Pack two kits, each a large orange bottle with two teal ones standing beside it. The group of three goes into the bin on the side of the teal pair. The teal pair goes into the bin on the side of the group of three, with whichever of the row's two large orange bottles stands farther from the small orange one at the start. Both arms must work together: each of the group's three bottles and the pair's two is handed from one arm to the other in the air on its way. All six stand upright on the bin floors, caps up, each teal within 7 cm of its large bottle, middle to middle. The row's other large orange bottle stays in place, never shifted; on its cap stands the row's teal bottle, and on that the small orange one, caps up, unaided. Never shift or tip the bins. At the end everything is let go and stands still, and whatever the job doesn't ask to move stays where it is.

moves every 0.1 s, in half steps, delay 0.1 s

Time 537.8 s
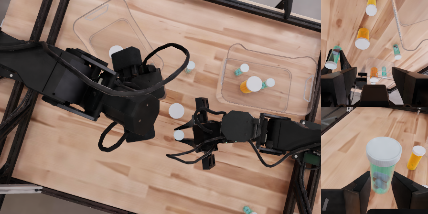C586 R507649248412548494492499600022 L495630266545589507483501599059

R479470552 L537488454501514502500
R487482535 L525496470501508502500
R493492512 L511500488
R497496503 L503502497
hold
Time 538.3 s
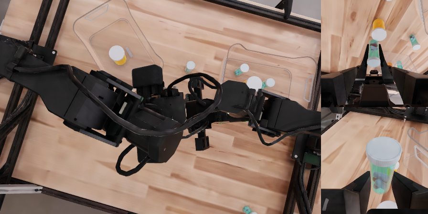C586 R503643258412548495494499600022 L503628257544590503491501600059

hold
hold
hold
L506510498500500500488
L514522498500500500488
L518532499500500500493
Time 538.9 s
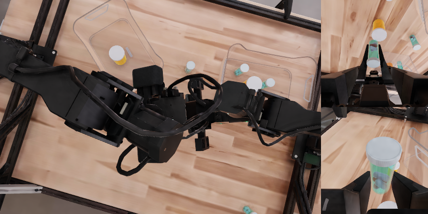C586 R503643258412548495494499600022 L503629257544590503492501600052

L521538500
L516530499
L511520501
L504508501
hold
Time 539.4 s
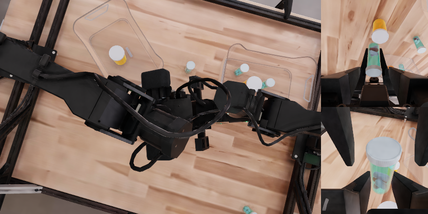C586 R503643258412548495494499600022 L507635257544590503491501600048

hold
hold
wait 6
L500500500500500500460
L500498500500500500460
L500498500499500498464
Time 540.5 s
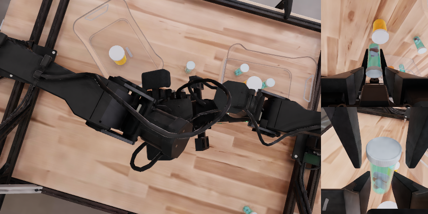C586 R503643258412548495494499600022 L507636257544590503492501600031

L500500500500500500475
L500500500500500500475
L500498500500500500475
hold
hold
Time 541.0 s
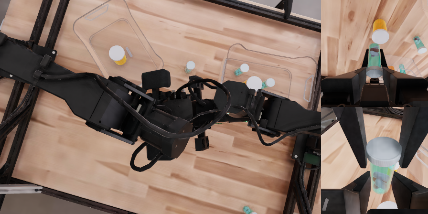C586 R503643258412548495494499600022 L507636257544590503492501600026

hold
R500500500500502500527
R500498500500502500527
R516502499500500500523 L490490501
R529502500500498500505 L481480499
R560510483501490498500 L462470513500496500490
R579512465501480498500 L446466528500494500490
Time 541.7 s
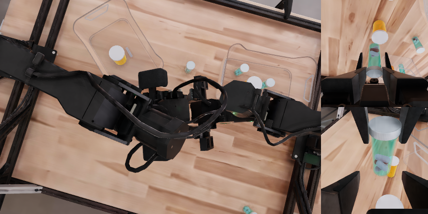C586 R507643258412548494493499600048 L504633257544590503492501600026

R583520433500466500500 L448490565500484500490
R574524415500456500500 L456516594500478500490
R571526405500450500500 L461534611500474500490
R571526407502452499500 L459536613500472500490
R573526406500452500500 L458534616500472500490
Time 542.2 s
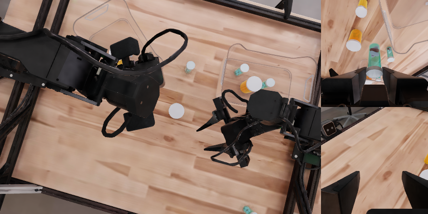C586 R526647239419547466461499592048 L492634276543590510476501597026

R573526406500452500500 L459536618500472500490
R574524408500452500500 L459536618500472500490
R573524406502452499500 L460534615500474500490
R573524406499452498500 L466528599500478500490
R574526408500452500500 L470524585502480499490
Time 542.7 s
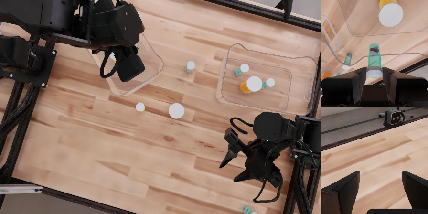C586 R543653215440547436427499568048 L481642305539590519453501588026

R574524408500452500500 L480516554500488500490
R574524410500452500500 L487510535500492500490
R565520421500458500500 L496504514
R556518434500464500500
R536512457500476500500
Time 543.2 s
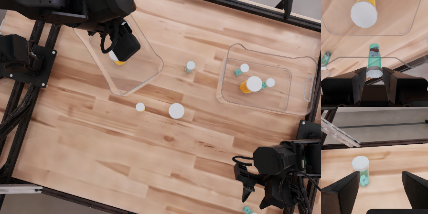C586 R561658192469546417406499534048 L477645315537590523446501584026

R525510472502486499500
R511504488
R505502495
hold
hold
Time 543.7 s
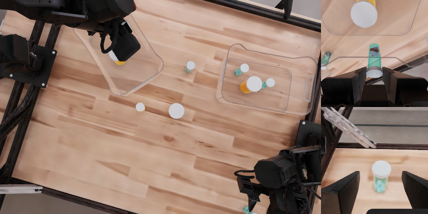C586 R565659187477547415403498525048 L477645315538590523446501584026

hold
hold
R497512497 L499516498
R495524491 L502534499
R495542483 L502560499
R493552477 L502576499
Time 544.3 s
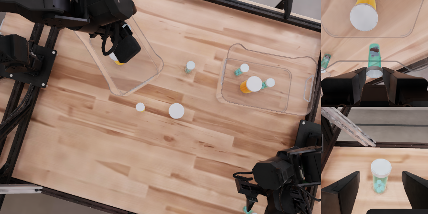C586 R564662186477547415403498525048 L477649315538590523446501584026

R493550477 L500576500
R495544481 L501568502
R496530487 L502546501
R500520492 L500530500
R501510496 L500514500
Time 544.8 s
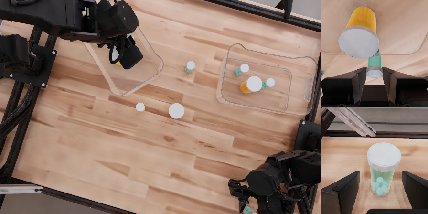C586 R563673181477547415403498525048 L477665315538590523446501584026

R500504500 L498506501
hold
hold
hold
hold
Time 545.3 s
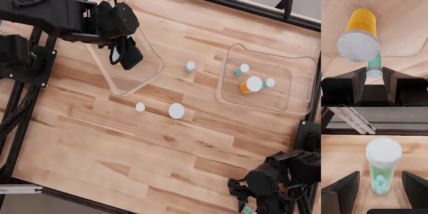C586 R563674181476547415403498526048 L477666315538590523446501584026

R499500498498500501460 L500500500500500500523
R502500499498500501460 L500500500500500500523
R502500499500500500465 L500486500500500500519
R502500499499500498479 L500472500
R498484501500500500479 L502438493
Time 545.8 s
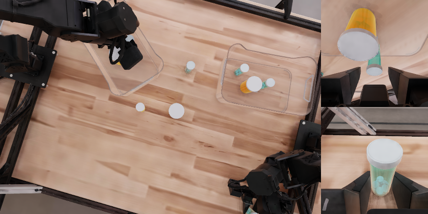C586 R563674181477547415403498525022 L477664315537590523446501584047

R499470502500500500479 L503412489500502500500
R488450518500508500490 L522410459499512498500
R474436534500516500490 L536424429499520498500
R452446566500528500490 L546438406500526500500
R440464588500538500490 L553442400500528500500
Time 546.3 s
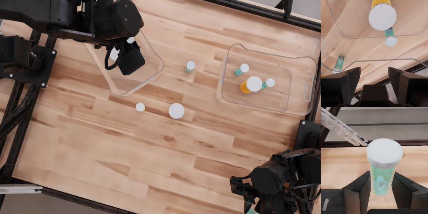C586 R559663186470547417406499533022 L482646305540590519455501589047

R430472599501542502490 L556444397500530500500
R430472597500542500490 L555444399500528500500
R428472599500542500490 L552446398500528500500
R430472599500542500490 L552446398500528500500
R430472599500542500490 L548458414500526500500
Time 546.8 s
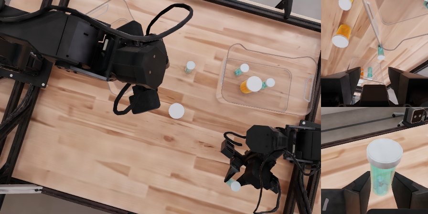C586 R542656212443547433423498564022 L497632280543590509478501598047

R430474599498542501490 L544468427499522498500
R431474601498542501490 L532486451500514500500
R431472601501544502490 L522496469500508500500
R431470601500544500490 L511502488
R431472601500544500490 L505500496
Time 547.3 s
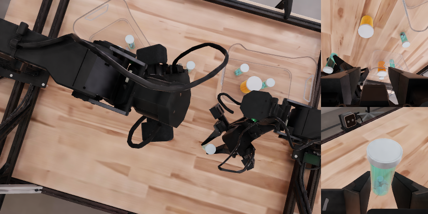C586 R525650238422547459452498588022 L505628267544590503491501600047

R431470603501544502490
R431472601501542502490
R440474588498536501490
R450478574498532501490
R466486549500522500490
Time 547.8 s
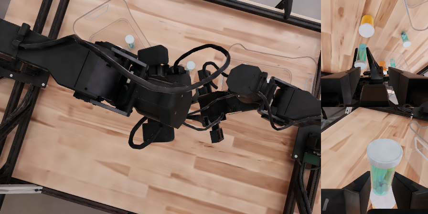C586 R509644262413548488486498599022 L506627267544590503492501600047

R480492531500514500490
R491496513
R497498503
hold
hold
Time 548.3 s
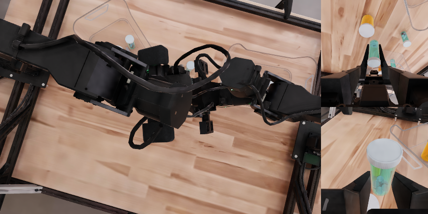C586 R506642268412548496494498600022 L506628267544590502492501600047

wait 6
L506512500
L512522499
L518532499
L521536500
L517528501
L510516499
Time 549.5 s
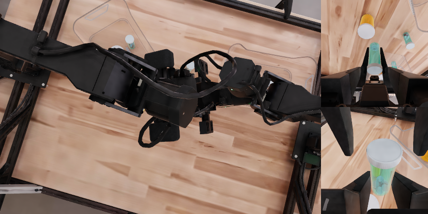C586 R506642268412548496494498600022 L509634266544590502492501600047

L504504499
hold
hold
hold
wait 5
L500500500500500500460
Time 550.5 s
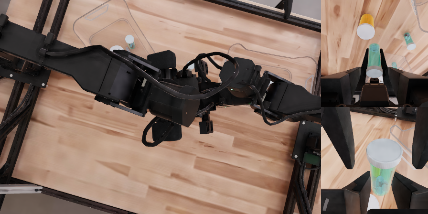C586 R506642268412548496494498600022 L510635267544590502492501600047

L500498500500500500460
L500502500500500500465
L500500500500500500475
L500502500500500500475
L500498500500500500475
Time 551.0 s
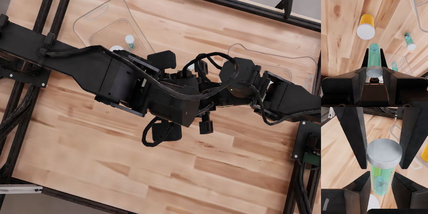C586 R506642268412548496494498600022 L510635267544590502492501600025

hold
R500500500500500500527
R500502500500500500527
R513502501500500500523 L488498501
R528502503500500500505 L474496503
R547510520500508492500 L449498525
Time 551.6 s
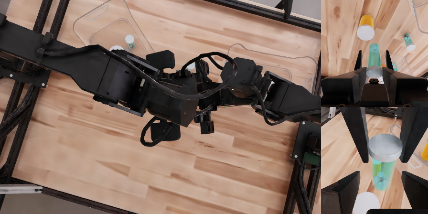C586 R507643268412548496495499600048 L508635267544590502492501600025

R562516534498514484500 L432498544
R553528556494528471500 L429508578500502500490
R537536573491536461500 L433516600
R529538579492540457500 L436522612502504501490
R530538583494542456500 L435520610
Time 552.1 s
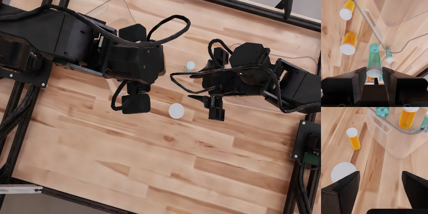C586 R519649281426566510515502599048 L492636284544590501493502600025

R526532570493536462500 L449532585
R521526559493530469500 L464542562502502499490
R515518537496520480500 L478540533
R509510524499512488500 L488530518
R503506512500506494500 L497514503
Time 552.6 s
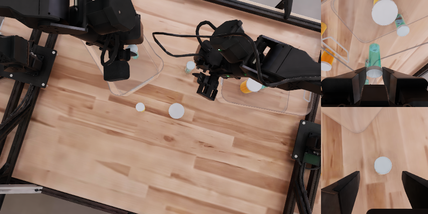C586 R525656295451584522539498592048 L482644300544590502495501600025

R501502504 L498504501
hold
hold
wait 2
R492512502 L500518500
R487526506 L502534499
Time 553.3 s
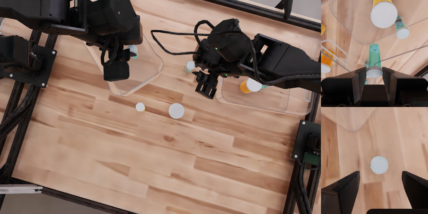C586 R525657296453585523540497591048 L482646301544590501495501600026

R479538508 L502560499
R478542510 L502576499
R481532507 L500576500
R487518506 L502568501
R495506504 L502546499
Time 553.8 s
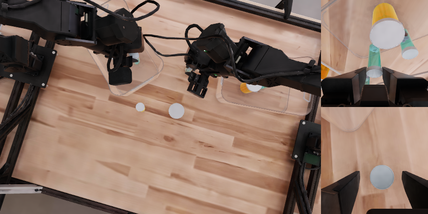C586 R521665297453585523540498592048 L482661301544590501495501600026

L500530500
L500512500
L500504500
hold
hold
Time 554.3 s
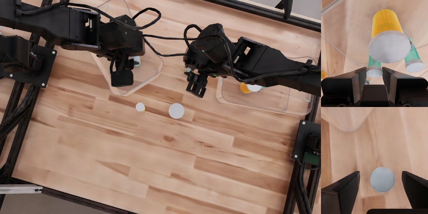C586 R521666297453585523540498592048 L482666301544590501495501600026

hold
R500500500500500500460 L500502500500500500517
R498500501501500502460 L501502502500500500517
R500500500500500500465 L498482501500500500515
R502502499500500500475 L494466502
R499482498500500500475 L466434499
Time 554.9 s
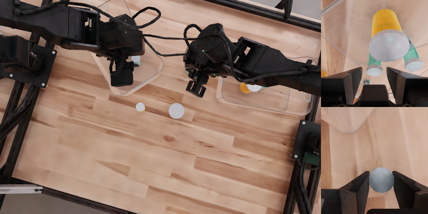C586 R521666298452585523540498591026 L482664301544590501495501600041

R499464498500500500475 L437414499
R489438468500496500490 L418418498
R481422439498490501490 L412434498
R467424399498484501490 L433460498
R461436378501482502490 L456476500
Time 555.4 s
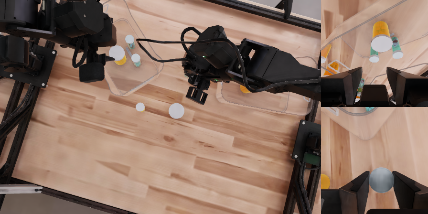C586 R518653289452585521536498593026 L466646300544590501495501600041

R462454380501482502490 L481488499
R464462396501484502490 L496496499
R478478429500490500490
R484490452500494500490
R495498481
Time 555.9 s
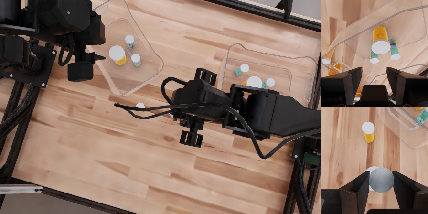C586 R510644265449585514524498597026 L462644300544590501495501600041

R496498495
hold
hold
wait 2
R500510500
R500522500
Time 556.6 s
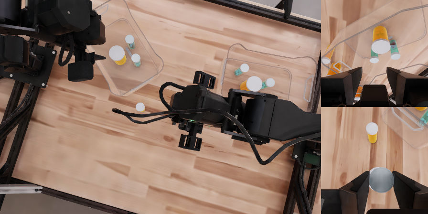C586 R509644263449585514523498597026 L462644300545590501495501600041

R501526502
R501526502
R500518500
R500512500
R500504500
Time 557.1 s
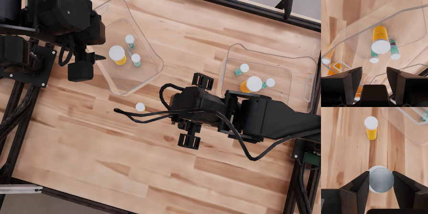C586 R509649263449585514524498597026 L462644300545590501495501600041

hold
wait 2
R502502499500500500524
R502502499500500500524
R500502500500500500520
hold
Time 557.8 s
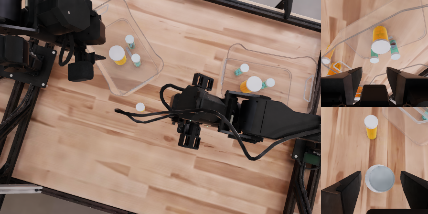C586 R509649263449585514524498597046 L462644300544590501495501600041

R498484501
R496468501
R476466503500506500500
R455476504500512500500
R426510511498522501500
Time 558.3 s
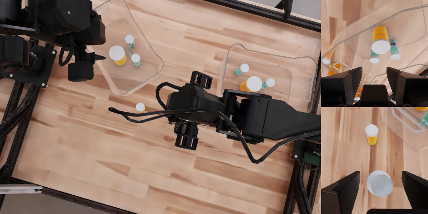C586 R506644264449585515526498597048 L462644300544590501495501600041

R406540512499526502500
R408550514501526502500
R418542511500524500500
R442526508498516501500
R464518506500510500500
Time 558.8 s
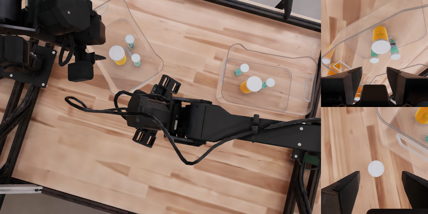C586 R486654266453585525544498590048 L462644300544590501495501600041

R485508504
R494502502
hold
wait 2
R501514502
R500530500
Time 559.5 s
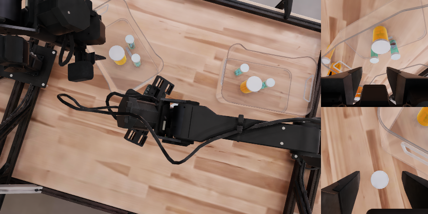C586 R483656267454585527547497588048 L462644300544590501495501600041

R500544500
R500552500
R500536500
R501522502
R498508501
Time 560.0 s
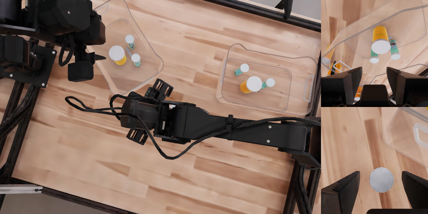C586 R483665267455585527547497588048 L462644300544590501495501600041

hold
hold
hold
hold
R501498502500500500460
R501500502500500500460
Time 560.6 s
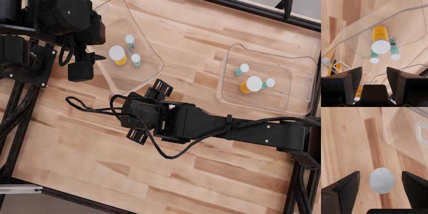C586 R483666267455585527547497588042 L462644300544590501495501600041

R500500500498500501465
R500500500500500500476
R502482499500500500476
R499466498500500500476
R499422498
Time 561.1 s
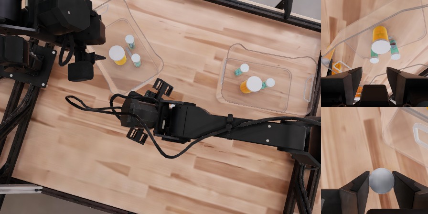C586 R483664267455585526547498588026 L462644300544590501495501600041

R502388499
R512372499501498502490
R522374498501494502490
R562406493500484500490
R599432489499474498490
